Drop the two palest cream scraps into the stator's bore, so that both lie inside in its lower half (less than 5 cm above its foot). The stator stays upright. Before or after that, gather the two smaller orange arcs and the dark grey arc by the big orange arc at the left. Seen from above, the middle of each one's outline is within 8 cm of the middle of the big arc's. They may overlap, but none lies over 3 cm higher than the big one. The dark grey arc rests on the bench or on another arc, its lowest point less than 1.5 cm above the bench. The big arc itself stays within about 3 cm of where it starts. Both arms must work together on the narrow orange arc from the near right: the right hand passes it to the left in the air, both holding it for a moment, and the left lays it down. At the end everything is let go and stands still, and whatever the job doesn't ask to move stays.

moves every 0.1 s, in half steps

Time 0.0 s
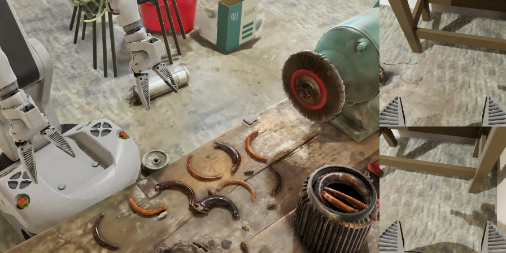C543 R404752471537587468431503428119e325644556 L480752548535587465429500429119e404644637 E500533

R495464489496498496460 L492464480496504496460 E501498
R489426474492494491460 L483430461492510491460
R481414471489494491460 L477416458492512491460
R479414473490494493460 L478418463493512490460
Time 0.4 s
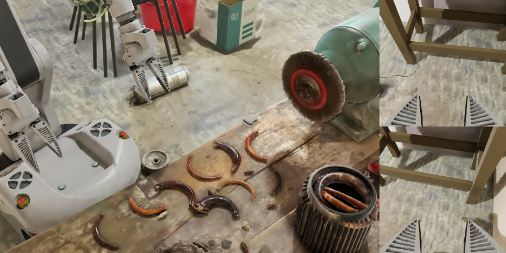C543 R402738466543583464434502425055e318643557 L476738540537582457425499434054e401644640 E500533

R481414477492492491467 L478416460490512490468
R481412471490492490490 L478418460492512491492
R481414474490494490500 L478418460492512491500
R482414476492494491500 L480416459490512490500
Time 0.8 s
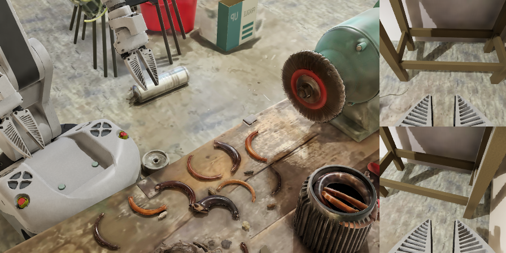C543 R399719460550577461437501422032e309642557 L472720530538576448419500441032e399643642 E500533

R484414477492492491500 L480416461490512490500
R484412474490492490500 L480416461492512491500
R485414476490492490500 L480416459490512493500
R488412476492492488500 L481414457489512491500
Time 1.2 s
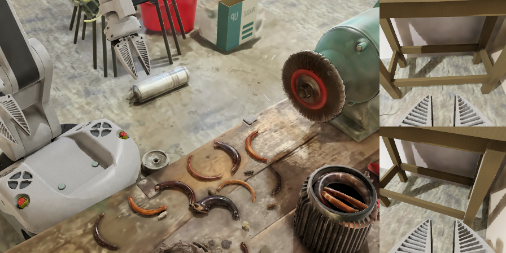C543 R396701454558570459441501419032e301640555 L467703521537570439415500448032e400642644 E500533

R486410474492492488500 L483412456489512491500
R488410473490494490500 L483414456489510491500
R491410476492494488500 L484412454489510491500
R489410477492492488500 L484412454489512491500
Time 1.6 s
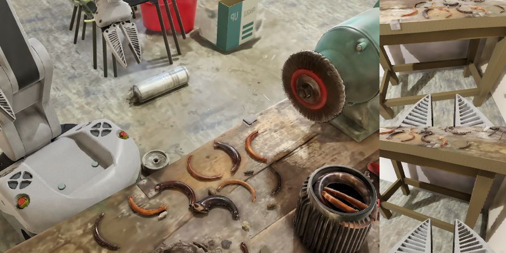C543 R393683447565563457445500417032e296639552 L462686511535563430411500455032e402643643 E500533

R488412476492492488500 L486410453489512491500
R489410474492492488500 L486410453487512493500
R496446487496496493500 L495446472493506496500
R503482497 L500482492
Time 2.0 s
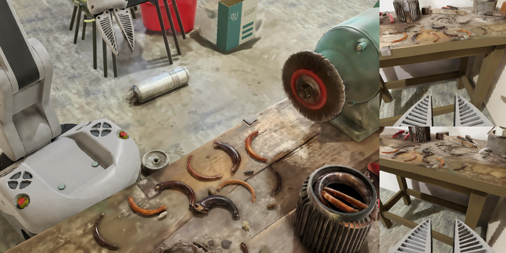C543 R391670443570557457447499415032e294638549 L460672504533557424408501461032e407644640 E500533

R506498503
R503498503
R503500503
R503500503
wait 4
B504502498
B509504497
B514506496
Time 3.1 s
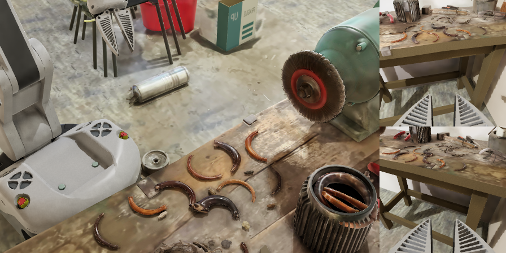C543 R391670443570557457448500415032e294638548 L460672504533557425408501461032e407644639 E500533

B517508495
B519509495
B520509495
B520509495
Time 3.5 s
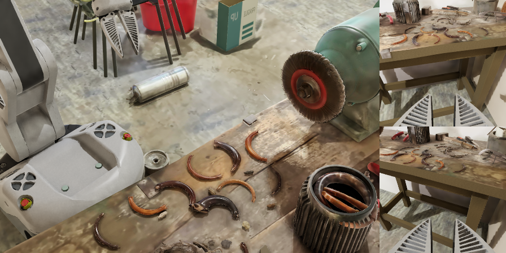C543 R394670441569557456447500415032e298638547 L464672501532557424408501462032e412644637 E500533

B520509495
B520509495
B520509495
B520509495
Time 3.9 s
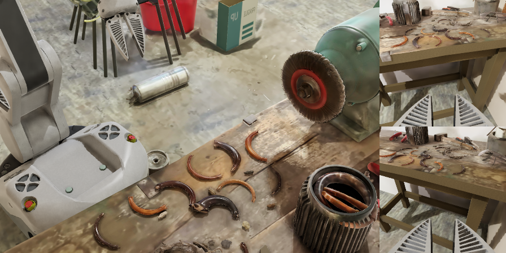C543 R398670439569557455446500416032e302638546 L468672498531557424407501463032e417644635 E500533

B520509495
B520509495
B520509495
B520509495
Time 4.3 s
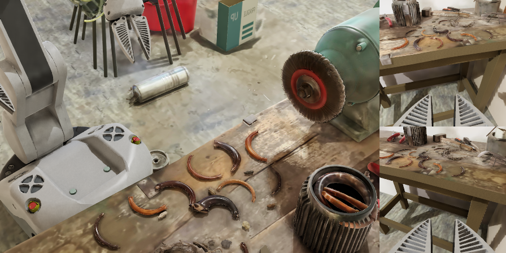C543 R401670437569557455445500417032e307638545 L471672495531557424407501463032e422644633 E500533

B520509495
B520509495
B519509495
B519510495
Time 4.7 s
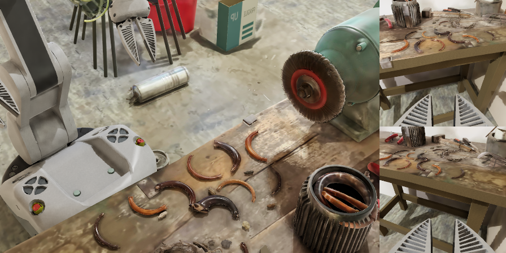C543 R404670435568557454444500417032e311638544 L475672493530557423407501464032e428644630 E500533

B519510495
B520510495
B520509495
B520509495
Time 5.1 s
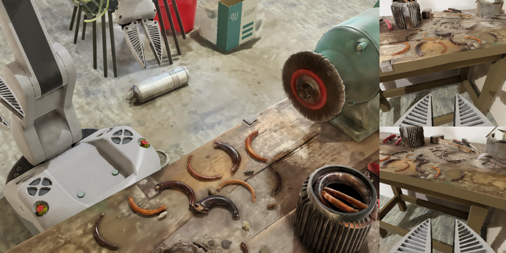C543 R407670433568557453443500418032e315638543 L479672490529557423406501465032e433644628 E500533

B520509495
B520509495
B520509494
B520509495
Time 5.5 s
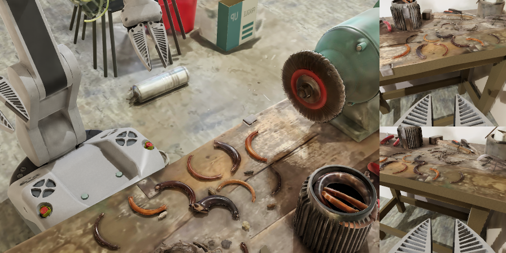C543 R410670430567557453442500418032e319638541 L483672487528557423406501466032e438644625 E500533

B520509495
B520509495
B520510495
B520510495
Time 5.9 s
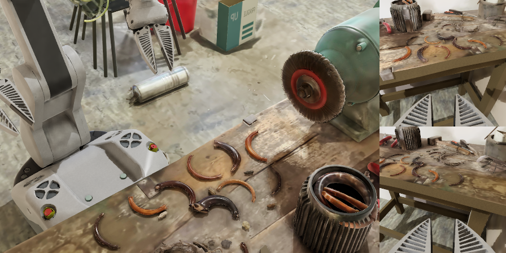C543 R413670428567557452442500419032e324638540 L486672484528557422406501467032e443644623 E500533

B520510495
B520509495
B520509494
B520509494
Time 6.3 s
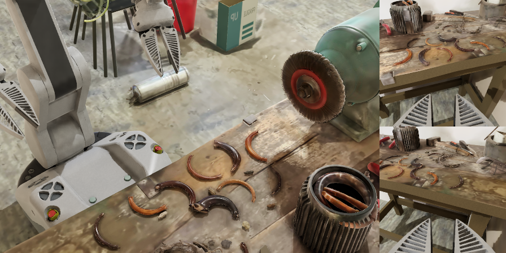C543 R416670426566557451441500419032e328638539 L490672481527557422405501468032e448644620 E500533

B520509495
B520509495
B520509495
B519509495
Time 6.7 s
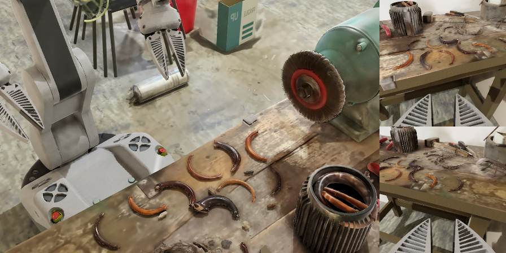C543 R419670423566557451440500420032e332638537 L494672478526557422405501469032e453644618 E500533

B519510495
B519510495
B520510495
B520509495
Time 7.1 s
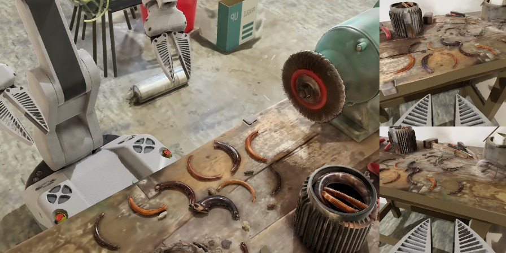C543 R423670421565557450439500421032e336638536 L497672475525557422405501470032e458644615 E500533

B520509495
B520509495
B520509495
B520509495
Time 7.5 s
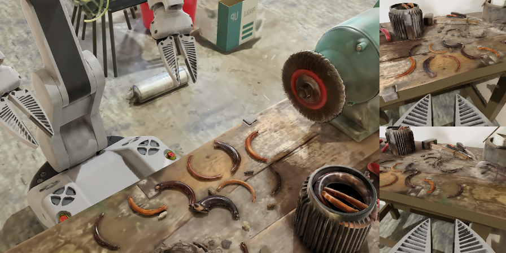C543 R426670419565557449438500421032e340638534 L501672472524557421404501471032e463644612 E500533

B520509495
B520509494
B520510495
B520510495
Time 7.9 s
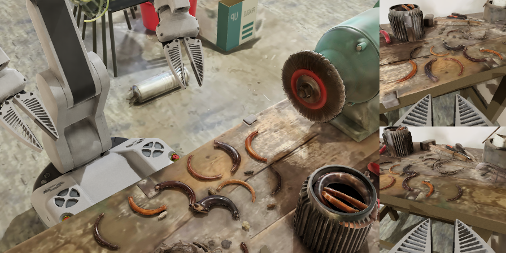C543 R428670416564557449438500422032e345638533 L504672468524557421404501472032e468644609 E500533

B519510495
B519509495
B519509495
B520509495
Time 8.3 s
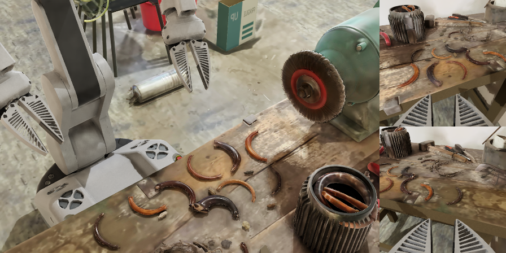C543 R431670414564557448437500423032e349638531 L508672465523557421404501473032e473644607 E500533

B520509494
B520509494
B520510495
B520510495
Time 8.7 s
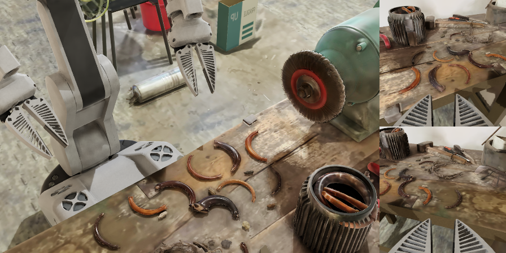C543 R434670412563557447436500423032e353638530 L511672462522557421403501474032e478644604 E500533

B520510495
B520509495
B520509495
B520509495
